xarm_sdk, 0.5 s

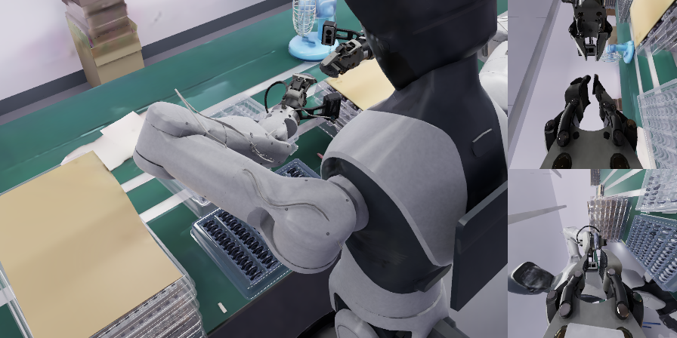R 421 -217 376, 11 99 -8, 3 -8 -100, 19. L 415 -143 369, 47 -88 5, 0 -6 -100, 8. Camera -251 548 1061, 53 -41 -74, -61 -79 0
right.set_servo_cartesian([420.6, -216.5, 376.2, -94.4, -2.3, -6.4])
right.set_gripper_position(132)
left.set_servo_cartesian([414.8, -143.0, 369.0, -87.1, -1.7, -151.8])
left.set_gripper_position(59)

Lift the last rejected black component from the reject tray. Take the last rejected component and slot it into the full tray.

right.set_servo_cartesian([450.5, -217.9, 304.9, -116.4, -18.8, 19.8])
right.set_gripper_position(82)
left.set_servo_cartesian([398.0, -69.3, 288.0, -112.6, -12.6, -135.3])
left.set_gripper_position(0)
